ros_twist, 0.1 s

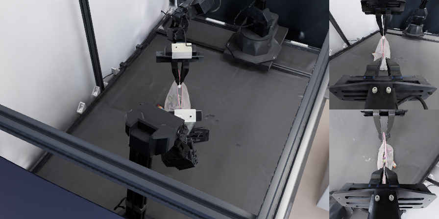R 129 -47 147, -16 33 -93, 88 47 2, 0. L 72 58 103, 46 -85 -27, -88 -47 -1, 11. Camera -233 744 982, 31 -59 -74, -89 -46 -1

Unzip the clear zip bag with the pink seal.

right_twist: {linear: {x: 0.047, y: -0.089, z: 0.001}, angular: {x: 0.02, y: 0.00, z: 0.03}}
right_gripper: {position: 0.000}
left_twist: {linear: {x: 0.000, y: -0.008, z: 0.008}, angular: {x: -0.06, y: 0.05, z: 0.06}}
left_gripper: {position: 0.000}
